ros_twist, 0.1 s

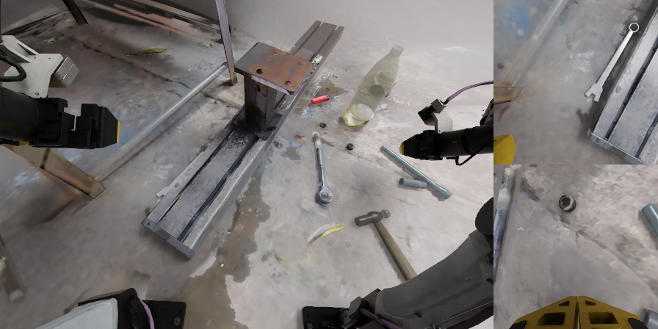R 396 -424 133, 45 32 -83, 17 -95 -27, 0. L 273 276 322, 48 1 -88, 1 -100 -1, 94. Camera 57 -12 577, 53 3 -84, 3 -100 -1

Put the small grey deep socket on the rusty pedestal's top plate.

right_twist: {linear: {x: -0.024, y: 0.001, z: -0.066}, angular: {x: -0.05, y: 0.56, z: -0.82}}
right_gripper: {position: 0.000}
left_twist: {linear: {x: 0.000, y: 0.000, z: 0.000}, angular: {x: 0.00, y: 0.00, z: 0.00}}
left_gripper: {position: 0.094}
